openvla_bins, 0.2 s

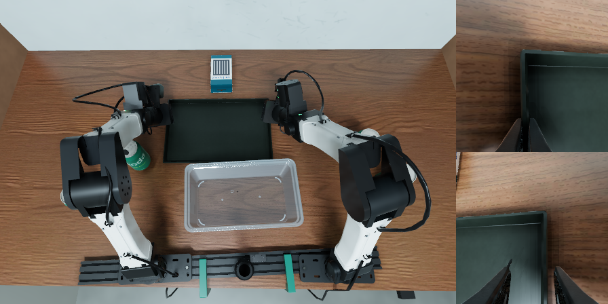R 140 -143 862, -21 -30 93, 97 7 25, 32. L -209 -132 893, 23 -23 95, 96 -9 -26, 6. Camera 808, -2 -35 -94

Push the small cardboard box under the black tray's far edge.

128 129 133 127 128 128 65 128 128 128 128 128 128 0
